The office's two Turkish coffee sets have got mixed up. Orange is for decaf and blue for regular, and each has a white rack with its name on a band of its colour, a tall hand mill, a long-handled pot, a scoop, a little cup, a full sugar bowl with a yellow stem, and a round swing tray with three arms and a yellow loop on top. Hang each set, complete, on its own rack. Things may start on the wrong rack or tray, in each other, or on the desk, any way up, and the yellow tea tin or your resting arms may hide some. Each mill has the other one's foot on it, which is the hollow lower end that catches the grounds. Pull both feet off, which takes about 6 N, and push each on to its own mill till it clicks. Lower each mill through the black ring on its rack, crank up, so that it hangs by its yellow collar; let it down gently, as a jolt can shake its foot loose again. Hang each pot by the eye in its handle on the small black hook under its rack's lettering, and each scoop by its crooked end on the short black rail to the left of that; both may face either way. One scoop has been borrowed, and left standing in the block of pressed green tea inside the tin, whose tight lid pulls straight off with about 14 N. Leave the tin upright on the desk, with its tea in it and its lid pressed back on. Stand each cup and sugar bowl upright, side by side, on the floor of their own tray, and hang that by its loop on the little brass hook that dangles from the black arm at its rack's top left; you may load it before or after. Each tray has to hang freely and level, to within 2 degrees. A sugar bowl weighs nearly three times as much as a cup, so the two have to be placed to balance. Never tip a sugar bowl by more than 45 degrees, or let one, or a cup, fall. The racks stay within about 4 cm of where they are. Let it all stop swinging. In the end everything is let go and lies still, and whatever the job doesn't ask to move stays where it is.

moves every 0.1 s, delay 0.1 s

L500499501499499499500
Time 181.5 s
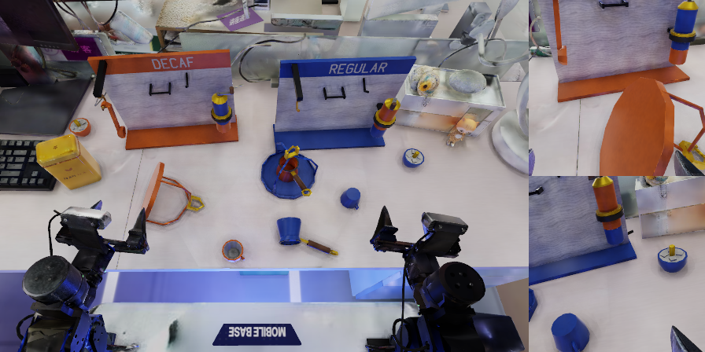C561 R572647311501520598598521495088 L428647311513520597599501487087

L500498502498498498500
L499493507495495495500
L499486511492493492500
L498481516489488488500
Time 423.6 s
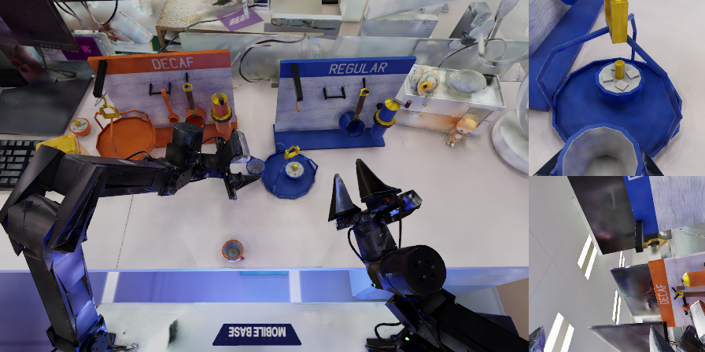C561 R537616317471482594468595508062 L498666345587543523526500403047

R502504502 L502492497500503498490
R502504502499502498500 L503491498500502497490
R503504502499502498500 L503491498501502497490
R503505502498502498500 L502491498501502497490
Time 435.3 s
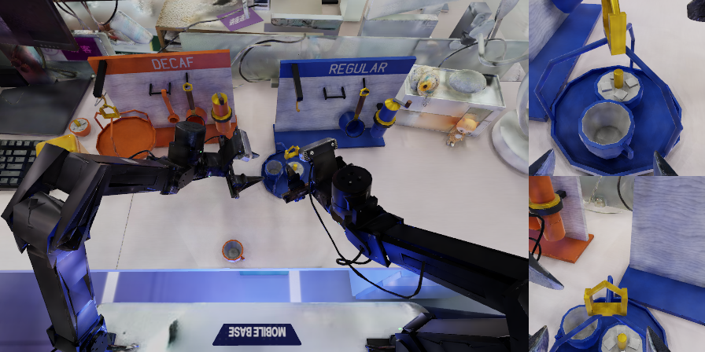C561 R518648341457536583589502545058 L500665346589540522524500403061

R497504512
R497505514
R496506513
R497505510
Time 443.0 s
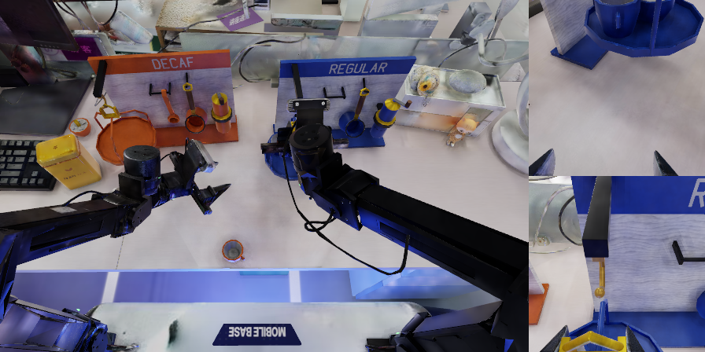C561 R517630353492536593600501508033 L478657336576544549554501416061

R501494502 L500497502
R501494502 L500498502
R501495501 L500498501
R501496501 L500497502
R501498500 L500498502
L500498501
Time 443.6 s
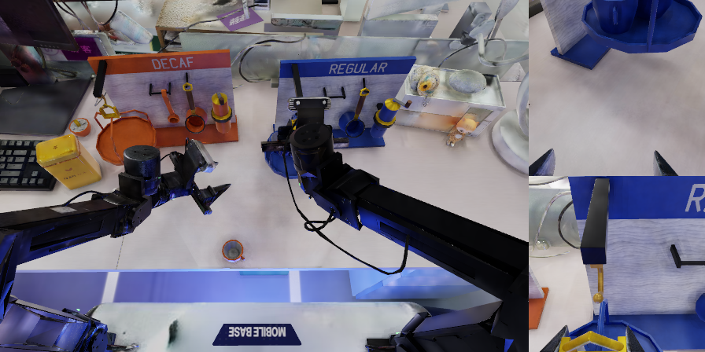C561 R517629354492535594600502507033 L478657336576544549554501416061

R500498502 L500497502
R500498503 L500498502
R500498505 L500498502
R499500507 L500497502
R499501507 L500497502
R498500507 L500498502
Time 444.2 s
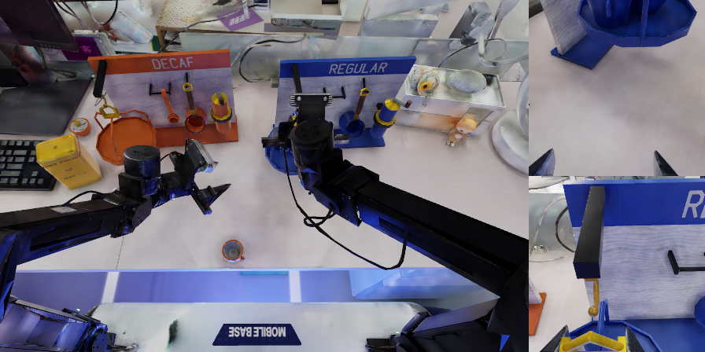C561 R517628356494534594600502506033 L478657336576544549554501416061

R497500508 L500498502
R497500508 L500498502
R498501505 L500497502
R498501505 L500497502
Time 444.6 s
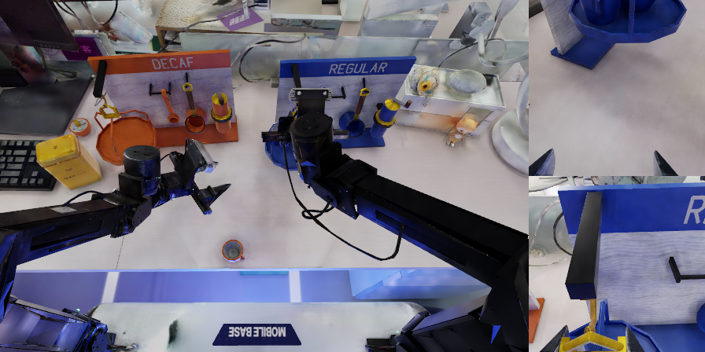C561 R517628359494534594600503506033 L478657336576544549554501416061

R497501507 L500498501
R497501508 L500498501
R496503506 L500498502
R497505505 L500498502
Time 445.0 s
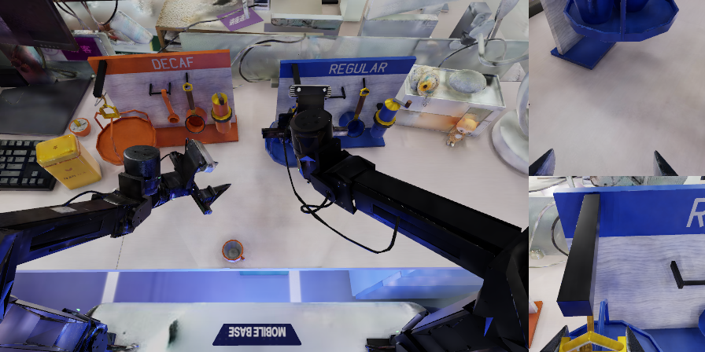C561 R517629361494534594600503506033 L478657336576544549554501416061

R497506505 L500498501
R497506505 L500498501
R497507504 L500498502
R497506503 L500498501
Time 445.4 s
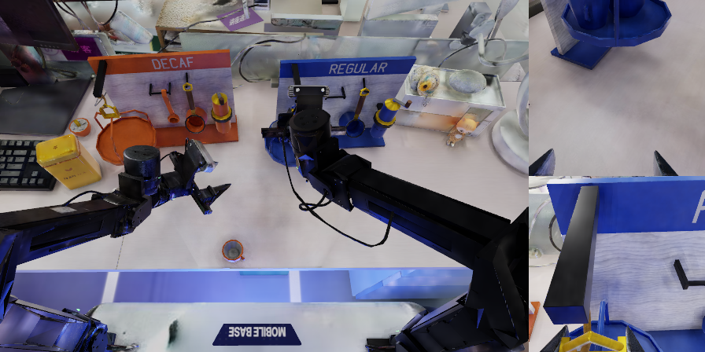C561 R517631363494534594600503506033 L478657336576543549554501416061

R498506502 L500498501
R498508501 L500498501
R498510500 L500498502
R498511499 L500498501
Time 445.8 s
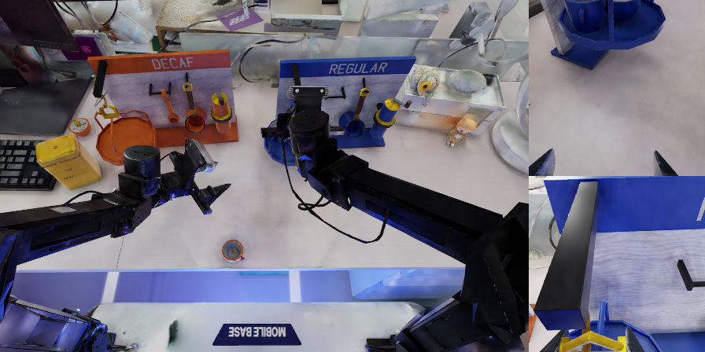C561 R517632364493533594600504506033 L478657336576543549554501416061

R498511499 L500498501
R499513499 L500498501
R499515499498498498490 L500498501
R499517498497498498490 L500498501
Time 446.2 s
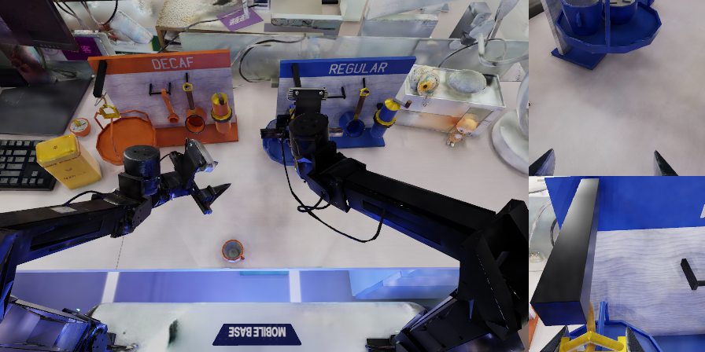C561 R516633364493531595600505506033 L478657336576543549554501416061

R499518497496498497490
R500519497496498497490
R500519496495498497490
R500518496495498496490
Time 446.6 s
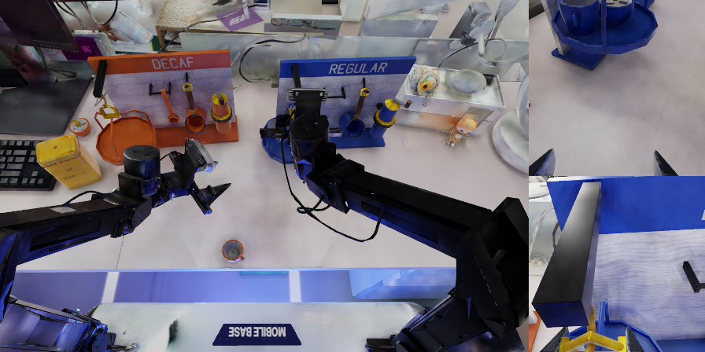C561 R516633365492529595600506506033 L478657336575543549554501416061

R500519496494498496490
R500519496494498496490
R500519496494498496490
R500519496494498496490
R500519496494498496490
R500500500500500500490
R500500500
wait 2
R501501500500500500523
R500501500500500500523
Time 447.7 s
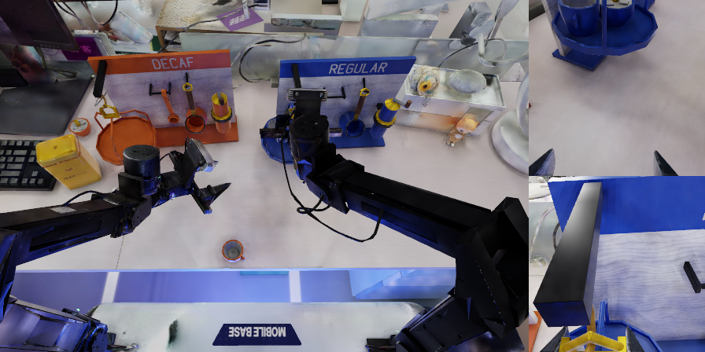C561 R516633365492529595600506506038 L478657336575543550554501416061

R500500500500500500516
R499496500
R499495500
R499495501
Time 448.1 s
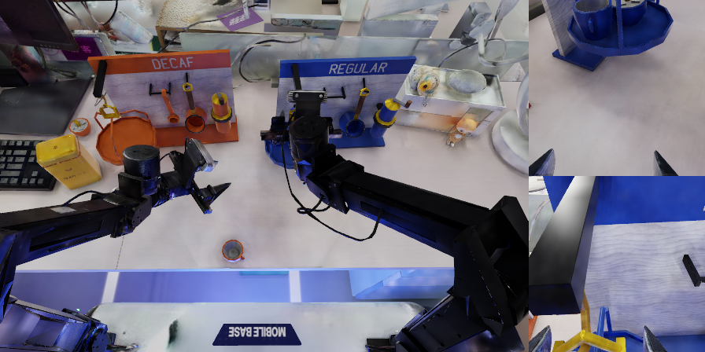C561 R517635365493531595600505506054 L478657336575543550554501416061

R499495501
R499493498 L495497499499498500500
R500491496 L491494498498496501500
R500486487 L477487494495490503500
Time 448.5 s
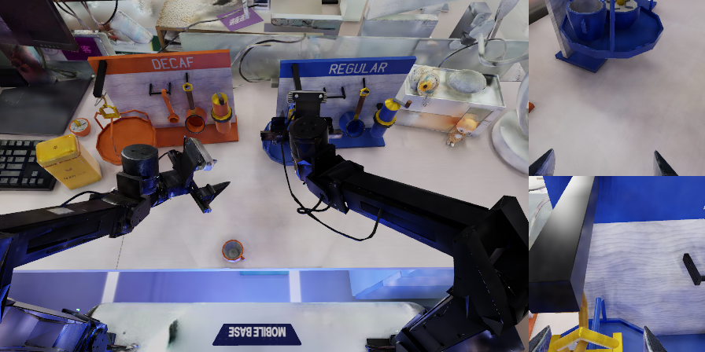C561 R517635364493531595600505506054 L477655336575542551556501417061

R501481480 L465483489491485505500
R501479477 L453477487489480506506
R503481479 L447478486486477506506
R502487486 L443478488485475507507
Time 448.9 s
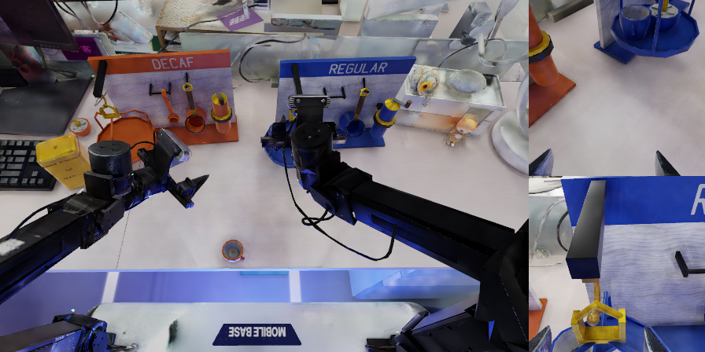C561 R517630357492531595600504507054 L463644334561549562572500430065

R502490492 L441481488484474507500
R501493497 L439486490483473508506
R501493498 L439489493483472508500
R500493499 L438495498484472507506
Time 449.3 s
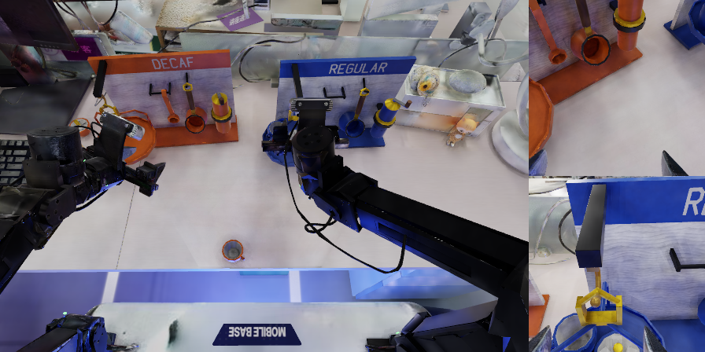C561 R517629354492531595600504507054 L437633332528565570593499464073

R500493499 L438500501485472507500
R500493500 L438506506485472507506
R501493500 L439508509485473507500
R501493500 L439513513485473507505
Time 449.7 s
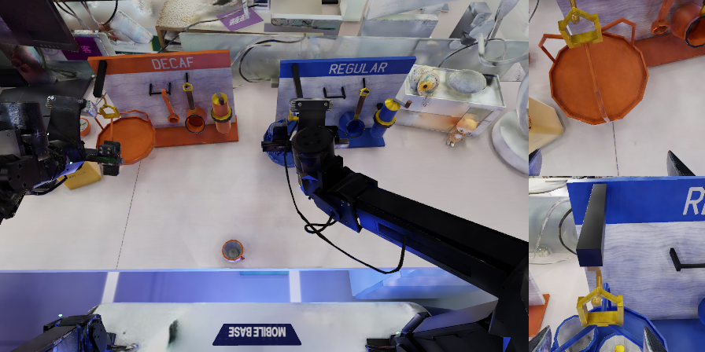C561 R517629354492531595600504507054 L412632335497578563600505499080

R500493500 L439516515486472507500
R501493500 L445518515488474506505
R501493500 L451517514489477505500
R500493500 L467512508492484504500
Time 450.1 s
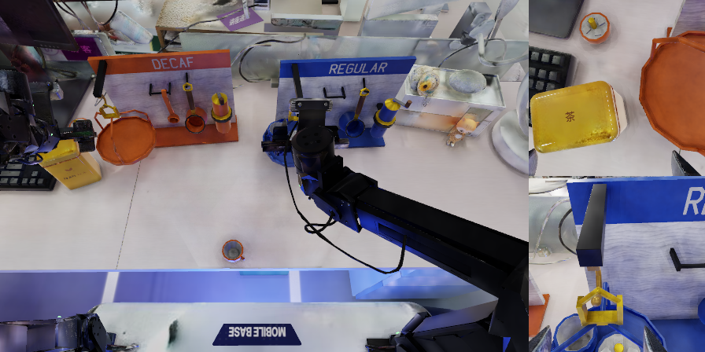C561 R517629354492531595600504507054 L391637343472584546594515529085

R500493500 L479509503494490503500
R501493500 L491505500496495501500
R501493500 L496504498497498500500
R501493500 L500504497
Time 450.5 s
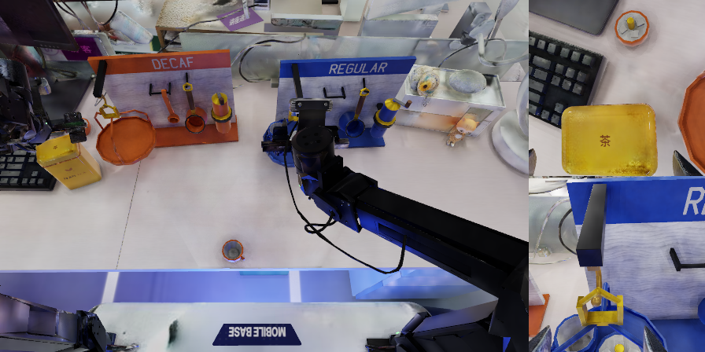C561 R517629354492531595600504507054 L386638344467585541591518537086

R501493500 L500504497
R501493500 L500503497
R500494500 L500503497
R500495500 L500503497
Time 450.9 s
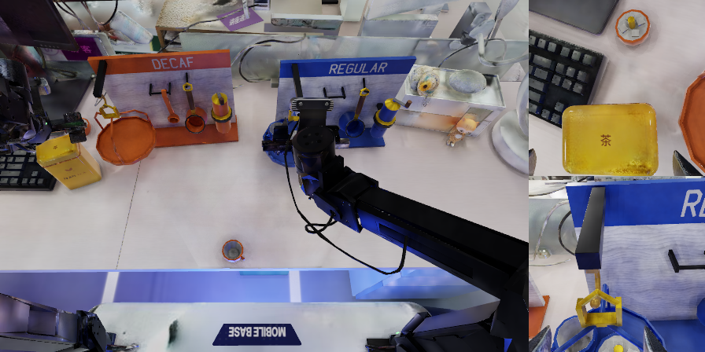C561 R517628354492530595600504507054 L386638344467585540591518537086

R499497500 L500504497
R499497500 L500504497
R499498500 L500503498
R499498500 L500503498
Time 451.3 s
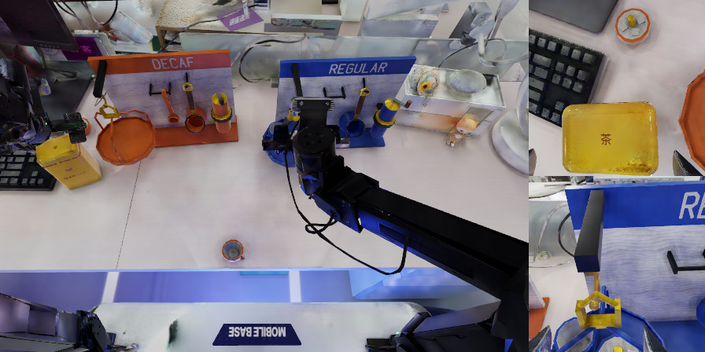C561 R517628354493530595600505506054 L386639344467585540591518537086

R499497500 L500503498
R499498500 L500503498
R499498500 L500503498
R499498500 L500502499
R499498500
R499498500
R499498500
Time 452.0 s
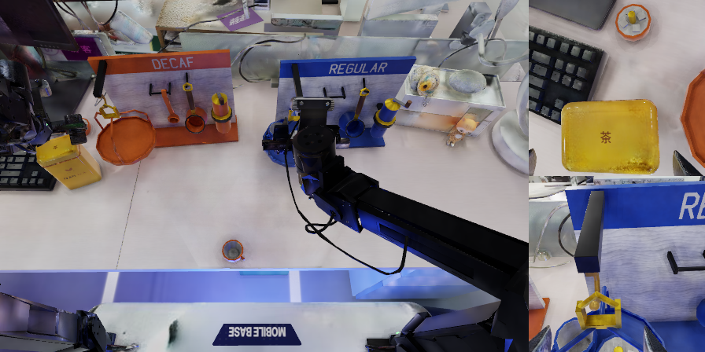C561 R517628354492530595600505506054 L386639343467586539591519537086

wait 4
L500501500
L500502501
L499504503
L498506505500499500500
L498507506
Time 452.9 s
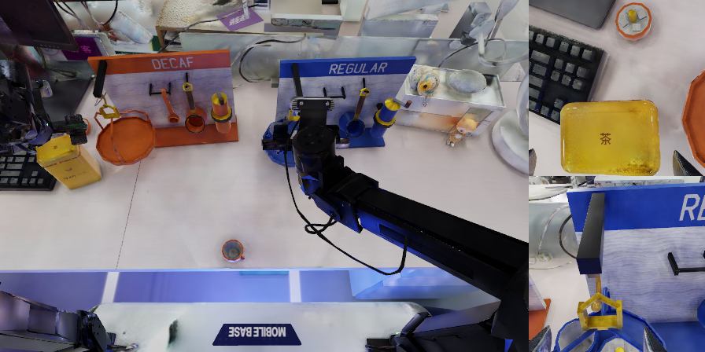C561 R517628354492529595600505506054 L385641344467586538591519537086

L498508506
L498509505
L499511503
L498510501
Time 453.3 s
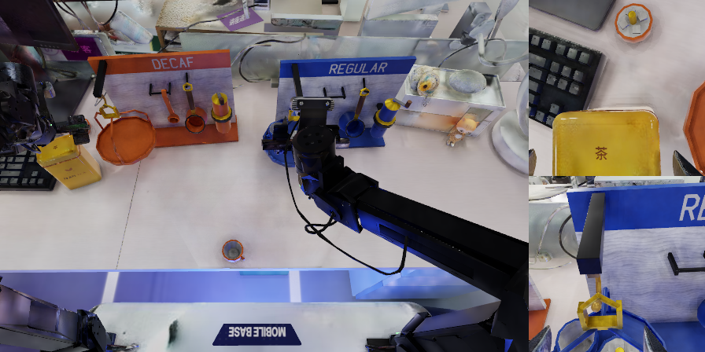C561 R517628354492529595600505506054 L385643345466586538591519537086

L497508500
L495505499
L494503499501500500500
L495503499503500497500
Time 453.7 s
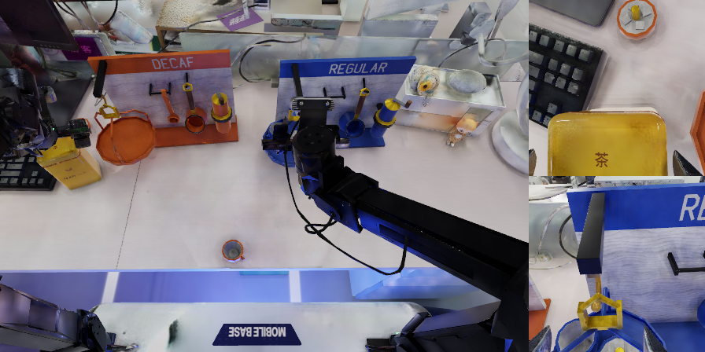C561 R517628354492529595600505506054 L384646345466586538590519538086

L496504499503501494500
L497505498504501491500
L498506499505501490500
L500507500504500492500
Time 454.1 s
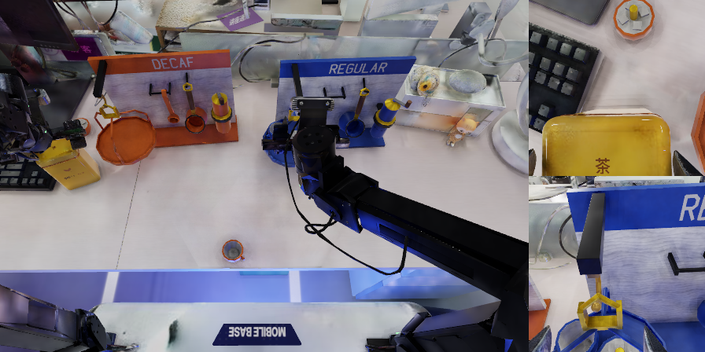C561 R517628354492529595600505506054 L383648345474587541592509539086

L502506501503500495500
L502504501502501497500
L503503501
L503503502
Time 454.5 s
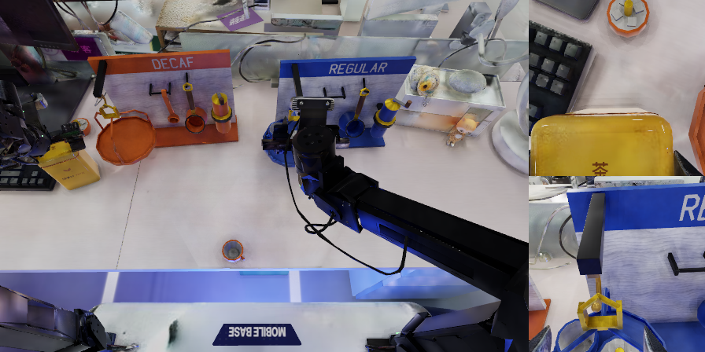C561 R517627354492529595600505506054 L383650345479588543592503539086

L503503501
L502502502
L502501501501500500482
L502501501501500500482
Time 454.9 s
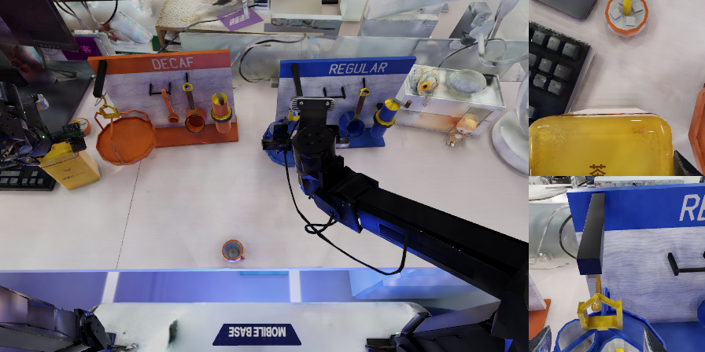C561 R517627354492529595600505506054 L383650345479588544592503539085

L502501501501500499486
L501501501501500499486
L501501501501501499486
L502501501
L502501501
L502501501
L502501501
L502501501
L502501501
L503501501
L503501501
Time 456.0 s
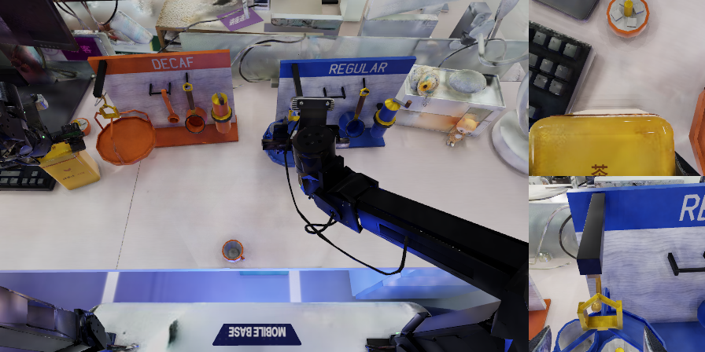C561 R517627354492529595600505506054 L383650345479587544592503539083

L502501501
L502501501
L502500501
L502500501
L502501501
L503501501
L503501501
L502501501
L502501501
L502501501
L502501501
L503501501
L502501501
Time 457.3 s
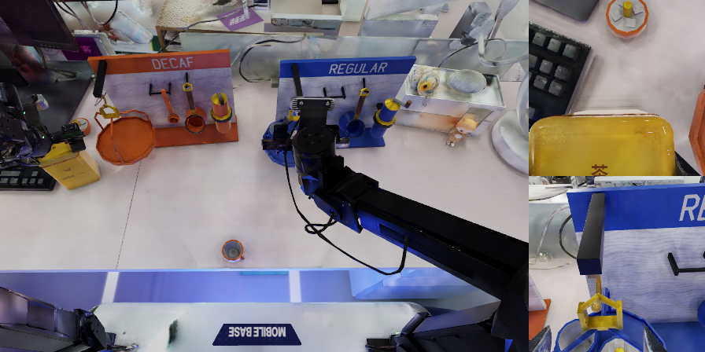C561 R517627354492529595600505506054 L383650345479587544592503539083

L502500501
R500502497500498500500 L502498501
R500504494501495500500 L502495502501500500490
R500510486502487500509 L501486503502500500490
R500515479502481500509 L500477504503500500490
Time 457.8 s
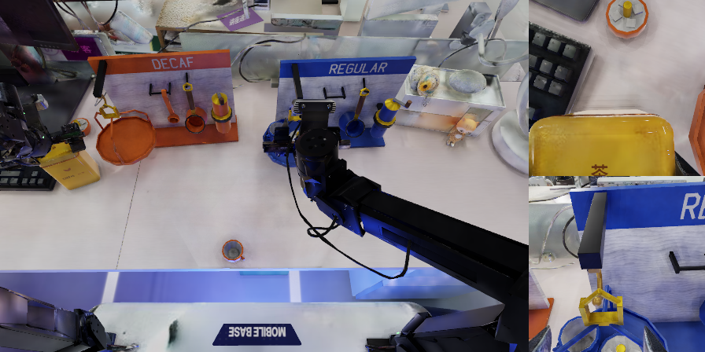C561 R517628352488528595599506510056 L383650345479587544592502539083

R499518472503474500509 L499467497503500502490
R498519467505470501505 L497459490502500503490
R496519465505468501506 L501454474501503503490
R496518464506468501500 L506453463500505502490
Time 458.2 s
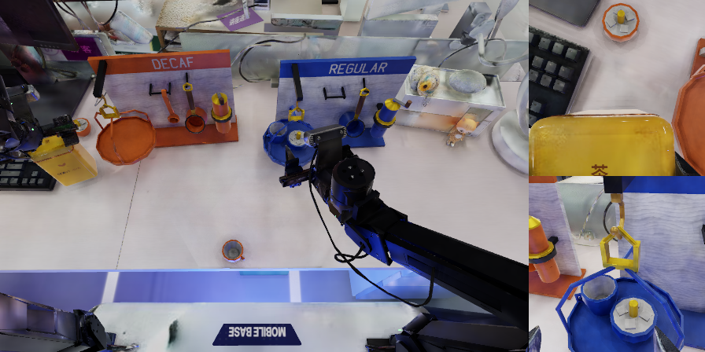C561 R519636341459525588591508540068 L384641342481587545593500537083

R496518463506468501505 L518455457499511502490
R497520462506467500500 L527456457499516502490
R498520461506467501505 L539461461500522502490
R498521459506467501500 L546466465500525502490
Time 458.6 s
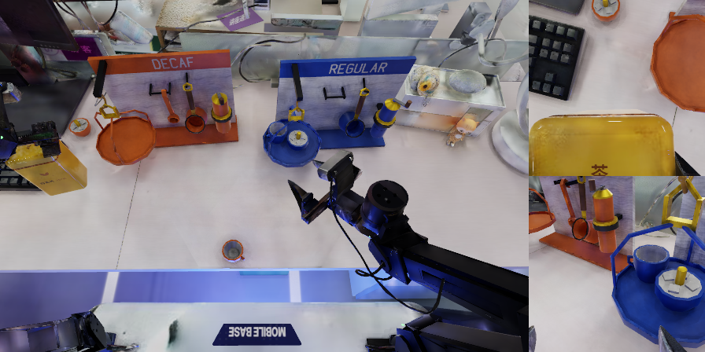C561 R519644327425519564566507575075 L394623326490587548598501520083

R498521459505468501507 L553474470500529502490
R499519459505469501506 L556480474501530501490
R500516466504474501508 L558486479501531501490
R500513472504479501505 L558489483501531502490
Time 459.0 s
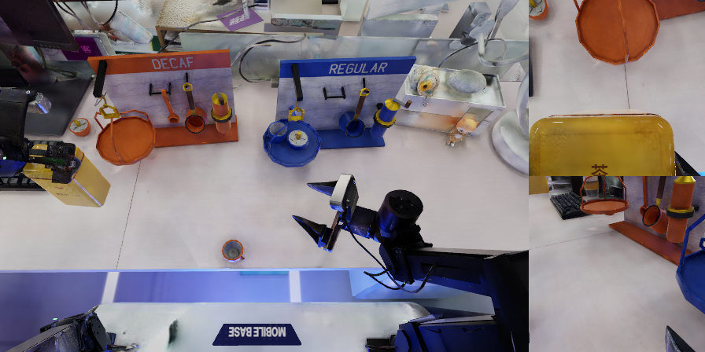C561 R519650315408515538539505592082 L413617317506588548599501487083

R500508483503488500500 L558493487502530501490
R500504489501493500500 L557495488502530501490
R501503494499497500500 L558498491502530501490
R500504495 L558501492501530501490
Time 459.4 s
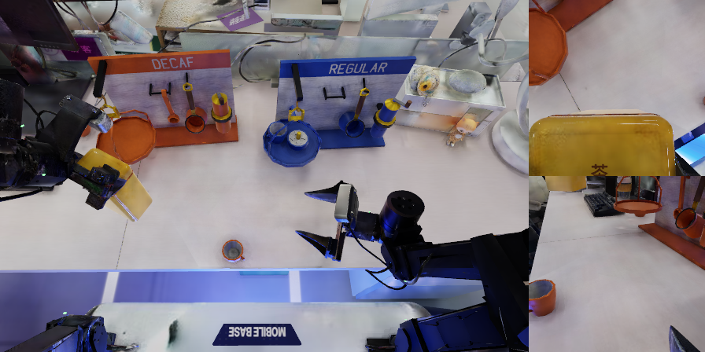C561 R519652310404512525526501597086 L436615312524587542585501448083

R500504496 L558504496502530500490
R501504496 L559504499503530499490
R501503496 L560505501504530499490
R500503496 L560507501503530499490
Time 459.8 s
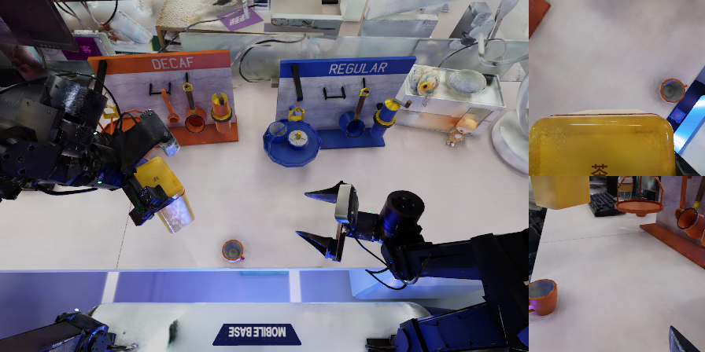C561 R519652310404512525525501597086 L462620309539588525554500416083

R500503496 L561509502504530498490
R501504496 L561510503504530498490
R501504496 L562514505504531498490
R501503496 L561517506503531497490
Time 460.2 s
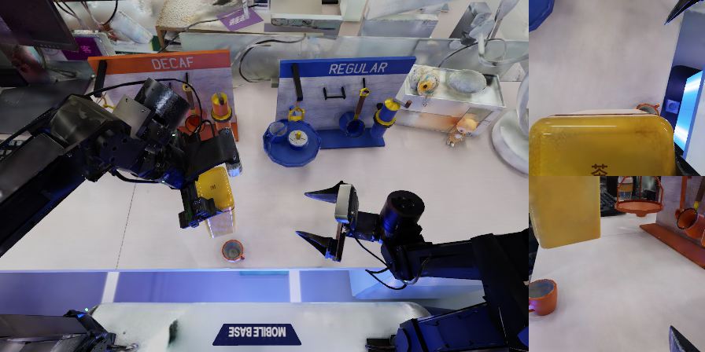C561 R519652310404512525525501597086 L482626309546588511523500403083

R500503496 L557524508503529497490
R500504496 L554528508503528497490
R501504496 L542528509503522498490
R501503496 L532527508503516497490
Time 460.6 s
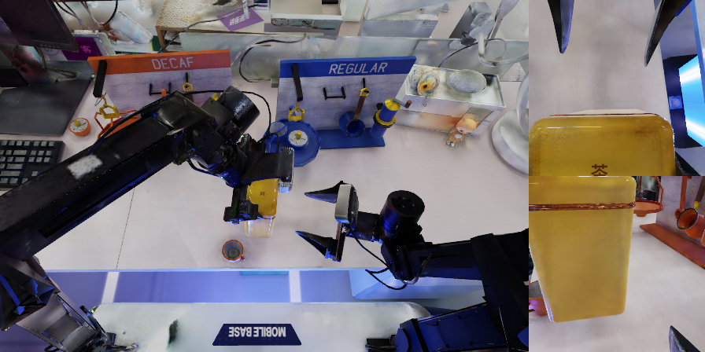C561 R519652310404512525525501597086 L503639312547588494488500401083

R500503496 L518519506502509497490
R500504496 L511512504502505497490
R501504496 L506506501501503497490
R501504496 L504505500501502498490
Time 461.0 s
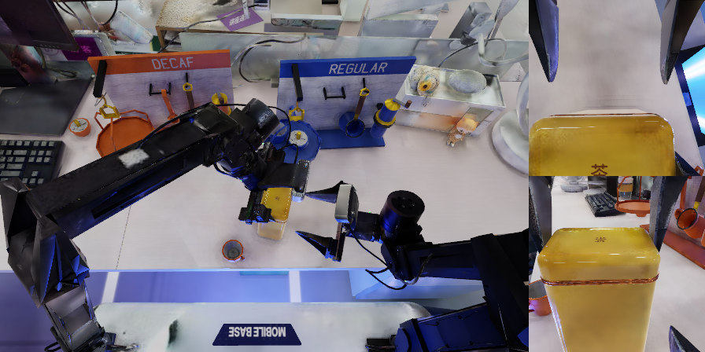C561 R519652310404512525525501597086 L509649314547588490477501403083

R501504496 L503501499
R501504496 L503499499
R500503496 L502497499
R500503496 L502496499
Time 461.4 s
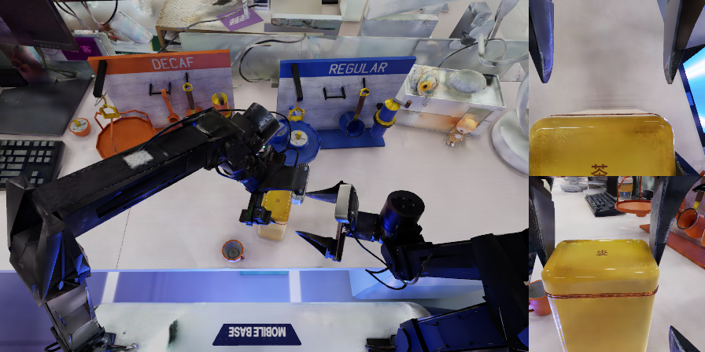C561 R519652310404512525525501597086 L509651314547588490476502403083

R501504496 L501496499
R501504496 L501496499
R500504496 L501496499
R500504496 L501496499
R501503496 L501496499
R501503496 L501496499
R500503496 L501496499
R500503496 L501496499
R501504496 L501496499
R501504496 L501496499
R501503496 L501497499
R500503496 L501497499
R500504496 L501497499
R501504496 L501497499
R501504496 L501497499
R501504496 L501497499
R500503496 L501497499
R500503496 L500497500
R501504496 L500498500
R501504496
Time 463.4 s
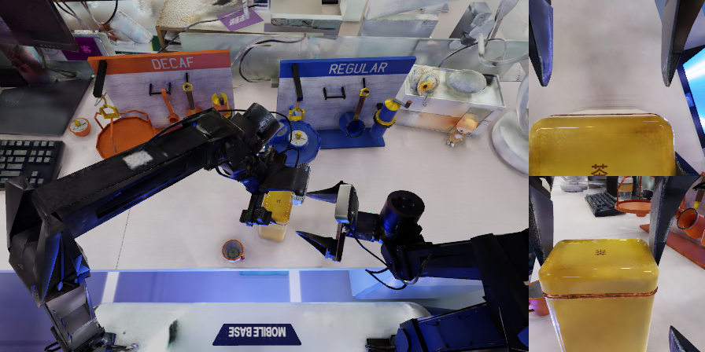C561 R519652310404512525525501597086 L510650313548587490476502403083

R500503496
R500503496
R501504496
R500504497
R499504497
R497505498
R494506500500498500500
R492507501
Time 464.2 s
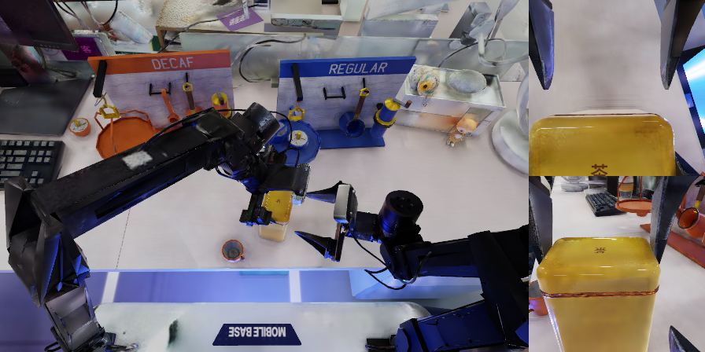C561 R518652310404512524525501597086 L510650313548587490476502403083

R491507502
R491507501
R491507501
R491508500
